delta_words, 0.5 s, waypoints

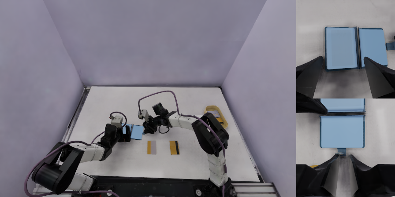R -24 825 460, -76 65 7, 14 6 99, 17. L -167 823 442, 24 51 83, 97 -15 -19, 90. Camera 857, -1 75 66, 100 1 0

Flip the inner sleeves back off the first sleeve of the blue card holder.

R left 16 up 10 away 26 tipaway 3 cw 3 tipleft 3 close 13 L open 1
